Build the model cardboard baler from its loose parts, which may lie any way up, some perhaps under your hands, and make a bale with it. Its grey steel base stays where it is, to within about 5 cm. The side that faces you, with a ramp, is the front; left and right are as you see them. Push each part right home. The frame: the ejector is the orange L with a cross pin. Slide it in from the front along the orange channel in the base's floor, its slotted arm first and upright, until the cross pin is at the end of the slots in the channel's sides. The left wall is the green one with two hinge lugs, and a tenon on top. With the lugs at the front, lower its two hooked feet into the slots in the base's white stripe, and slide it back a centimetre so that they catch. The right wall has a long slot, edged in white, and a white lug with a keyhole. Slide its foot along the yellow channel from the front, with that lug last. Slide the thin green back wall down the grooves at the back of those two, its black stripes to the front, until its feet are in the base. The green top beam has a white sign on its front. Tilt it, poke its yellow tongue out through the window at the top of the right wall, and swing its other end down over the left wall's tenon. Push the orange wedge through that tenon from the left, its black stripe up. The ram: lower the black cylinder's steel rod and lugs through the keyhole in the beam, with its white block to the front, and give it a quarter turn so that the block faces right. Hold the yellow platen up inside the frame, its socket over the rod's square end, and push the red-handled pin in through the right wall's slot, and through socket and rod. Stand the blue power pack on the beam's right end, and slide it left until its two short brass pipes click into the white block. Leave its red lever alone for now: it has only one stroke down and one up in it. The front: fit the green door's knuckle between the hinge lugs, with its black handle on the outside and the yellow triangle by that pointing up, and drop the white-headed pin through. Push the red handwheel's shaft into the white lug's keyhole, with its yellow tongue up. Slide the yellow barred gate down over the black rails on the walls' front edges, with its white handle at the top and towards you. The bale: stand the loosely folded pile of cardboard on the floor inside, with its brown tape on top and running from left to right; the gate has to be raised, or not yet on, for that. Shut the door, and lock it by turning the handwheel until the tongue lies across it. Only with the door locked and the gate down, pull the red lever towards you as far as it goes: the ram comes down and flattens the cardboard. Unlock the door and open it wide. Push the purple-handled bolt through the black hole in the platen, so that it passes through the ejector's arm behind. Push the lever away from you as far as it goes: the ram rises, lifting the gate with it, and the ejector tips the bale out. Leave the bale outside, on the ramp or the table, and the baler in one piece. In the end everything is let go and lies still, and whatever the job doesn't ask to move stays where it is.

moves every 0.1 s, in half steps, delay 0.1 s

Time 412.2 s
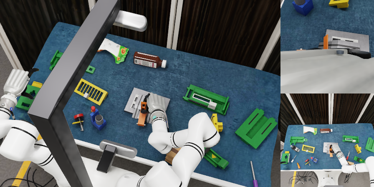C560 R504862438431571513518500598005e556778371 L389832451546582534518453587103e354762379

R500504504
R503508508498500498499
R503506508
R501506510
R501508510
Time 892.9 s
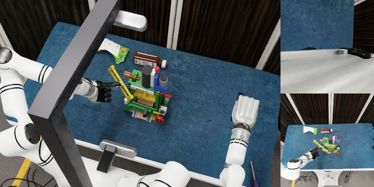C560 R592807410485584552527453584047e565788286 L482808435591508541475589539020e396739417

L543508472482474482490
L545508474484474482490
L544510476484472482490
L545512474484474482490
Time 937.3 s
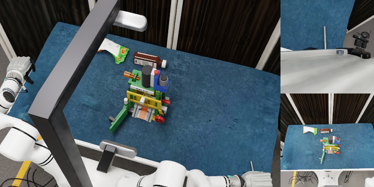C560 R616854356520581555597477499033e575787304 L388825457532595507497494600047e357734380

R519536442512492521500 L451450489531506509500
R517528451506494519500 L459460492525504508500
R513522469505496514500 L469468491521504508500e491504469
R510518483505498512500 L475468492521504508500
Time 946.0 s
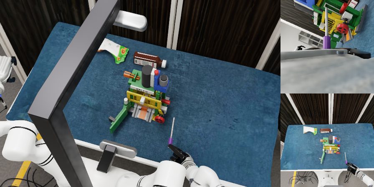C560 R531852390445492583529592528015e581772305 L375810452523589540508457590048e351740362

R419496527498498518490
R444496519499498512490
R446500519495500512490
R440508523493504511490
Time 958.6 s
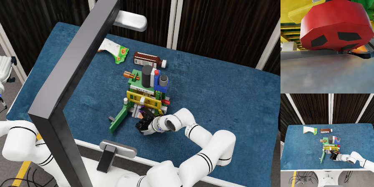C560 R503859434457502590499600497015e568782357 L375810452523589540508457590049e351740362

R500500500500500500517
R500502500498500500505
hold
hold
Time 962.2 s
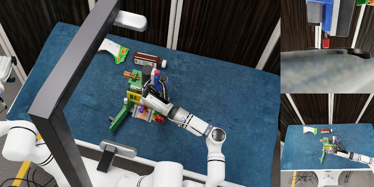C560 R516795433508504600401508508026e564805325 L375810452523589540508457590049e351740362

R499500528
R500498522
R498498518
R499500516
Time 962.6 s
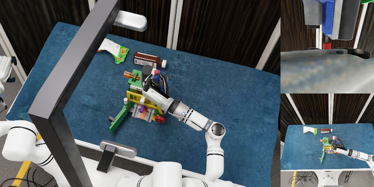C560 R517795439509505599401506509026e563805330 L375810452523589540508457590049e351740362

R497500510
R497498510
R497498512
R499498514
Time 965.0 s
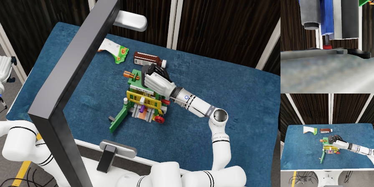C560 R518795447506536593400495508015e571794338 L375810452523589540508457590049e351740362

R503504508479500506490
R503504508479500506490
R503506508482500504490
R501506508484498503490
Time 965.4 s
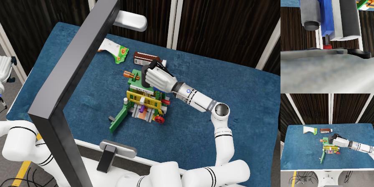C560 R519795449504550587401491510015e573789341 L375810452523589540508457590049e351740362

R501504506484498505490
R501504506484500505490
R503504508482500504490
R503506508477500506490
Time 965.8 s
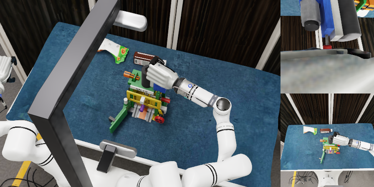C560 R520796451502560580401488511015e574785344 L375810452523589540508457590049e351740362

R503506508479498506490
R501506506481498506490e496484522
R500506502488500503490
R500506502
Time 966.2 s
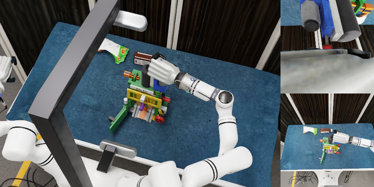C560 R520796452498570572402485512015e574781348 L375810452523589540508457590049e351740362

R500506500
R502506500
R502506500
R502506500
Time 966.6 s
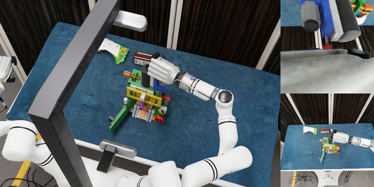C560 R520796452498570571402485512015e574781348 L375810452523589540508457590049e351740362

R500500500500500500490
hold
hold
hold
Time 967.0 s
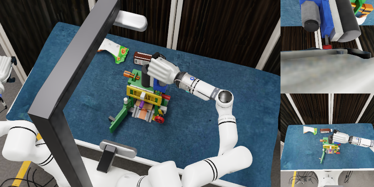C560 R520796452498570571402485512015e574781348 L375810452523589540508457590049e351740362

hold
hold
hold
hold
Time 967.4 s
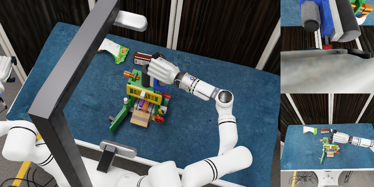C560 R520796452498570571402485512015e574781348 L375810452523589540508457590049e351740362

hold
hold
hold
hold
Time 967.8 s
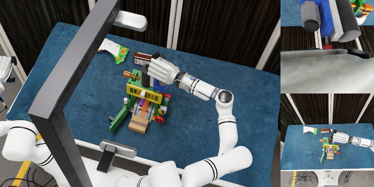C560 R520796452498570571402485512015e574781348 L375810452523589540508457590049e351740362

hold
hold
R500500500500500500516
R500500500500500500516
R500500500500500500512
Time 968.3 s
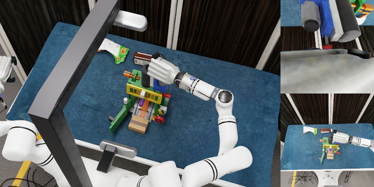C560 R520796452498570571402485512018e574781348 L375810452523589540508457590049e351740362

hold
hold
hold
R502488498
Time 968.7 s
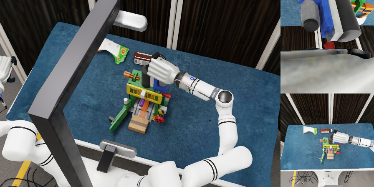C560 R520797452498570571402485512020e574781348 L375810452523589540508457590049e351740362

R503476494
R505456488
R507444487
R534432481505502490500
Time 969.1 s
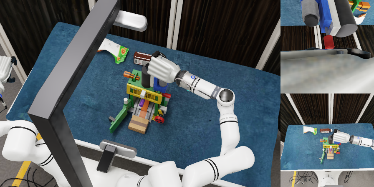C560 R520791450497571570402485512020e576778347 L375810452523589540508457590049e351740362

R557428475508502483500
R559446475503502490500
R542468480
R533484487498500502500
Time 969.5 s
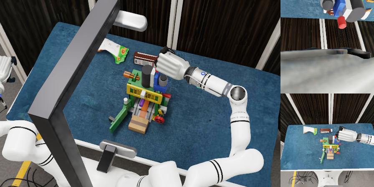C560 R529780446502569572401490512020e580769343 L375810452523589540508457590049e351740362

R527484490498498504500
R517490494
R511492493
R509494491500500502500
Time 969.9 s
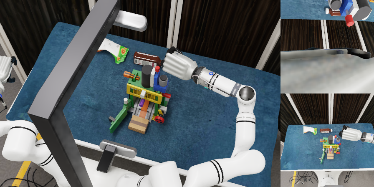C560 R533778444500571571401489512020e581768342 L375810452523589540508457590049e351740362

R515496491502502504500e501510492
R515498489e501512492
R513498489500500504500
R511498491
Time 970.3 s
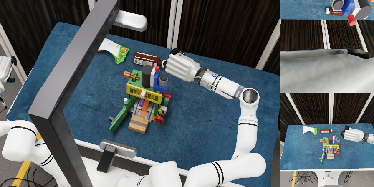C560 R536777443500570571402487513020e581769341 L375810452523589540508457590049e351740362

R509498495
R502500498
R500498500
hold
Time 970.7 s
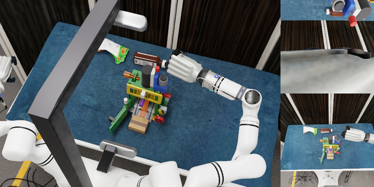C560 R537777442499571571402486512020e581769340 L375810452523589540508457590049e351740362

hold
hold
hold
hold
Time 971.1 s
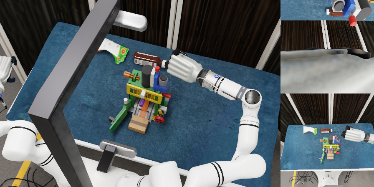C560 R537777442499570571402486512021e581769340 L375810452523589540508457590049e351740362

hold
hold
hold
hold
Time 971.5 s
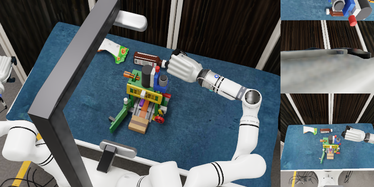C560 R537777442499570571402486512021e581769340 L375810452523589540508457590049e351740362

hold
hold
hold
hold
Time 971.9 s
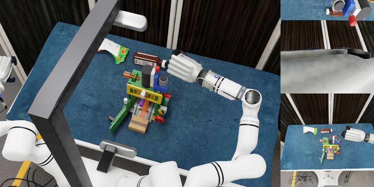C560 R537777442499570571402486512021e581769340 L375810452523589540508457590049e351740362

done
